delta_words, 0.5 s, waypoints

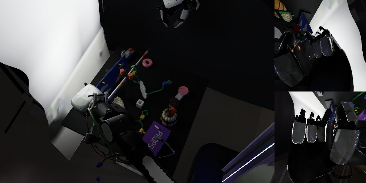R 148 629 734, -12 82 -56, 98 1 -19, 16, tips 36 92 69, 38 50 74, 22 74 7, 37 72 -7, 50 71 -23. L -114 674 368, 33 80 50, -84 1 54, 30, tips 24 -98 78, 24 -42 80, 19 -76 9, 34 -74 0, 49 -77 -18. Camera 832, 0 84 54, 100 0 0

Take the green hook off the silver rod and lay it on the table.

R right 0 tipaway 0 open 5t500499500i500501500 L left 26 up 6 near 42 tipnear 1 cw 1 tipleft 3 close 15t500500500
